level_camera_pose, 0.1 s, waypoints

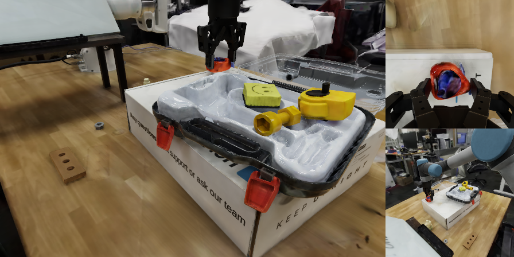R 72 184 656, -1 100 -1, 83 1 56, 60. Camera 331, 0 51 86, 100 1 0
R518546414499600499583501556060

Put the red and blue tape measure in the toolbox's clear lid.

R532532406500600500590500544020
